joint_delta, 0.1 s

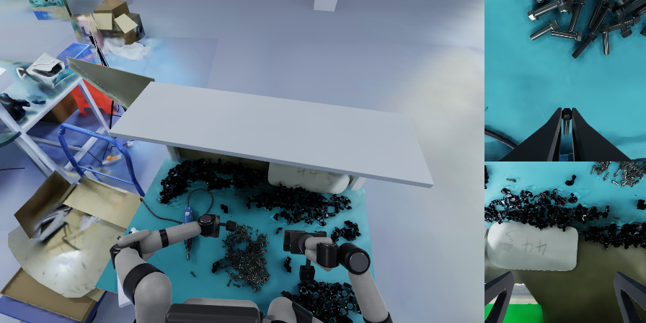R joints 51 82 117 -136 25 -67 -92, 278 -250 364, 59 0 -81, 0 100 0, 89. L joints -45 38 -69 -110 -18 60 -65, 407 91 57, -1 -1 -100, -100 0 1, 9. Camera -65 -52 1155, 65 2 -76, 4 -100 1

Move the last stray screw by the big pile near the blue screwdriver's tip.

R500500500500500500500499 L497581472410503489519491
